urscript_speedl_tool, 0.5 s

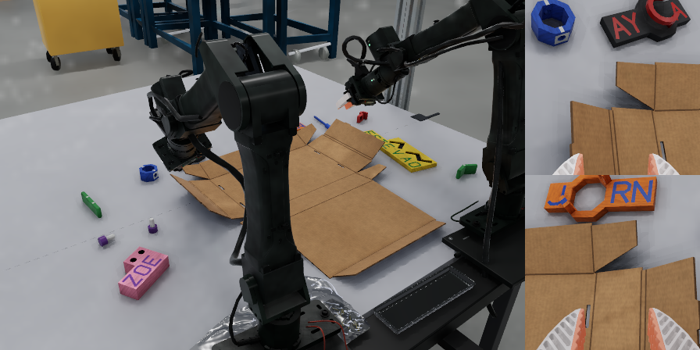R 216 494 1194, -60 70 39, 73 28 62, 33. L -176 494 914, -16 67 73, 83 -31 47, 33. Camera 625, 0 51 86, 100 0 0

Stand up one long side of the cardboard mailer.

speedl(in_tool([0.049, 0.010, 0.100, 0.11, -0.32, 0.18]), a=5) # right
rq_move(166) # right
speedl(in_tool([0.038, 0.006, 0.106, -0.05, -0.33, -0.20]), a=5) # left
rq_move(165) # left
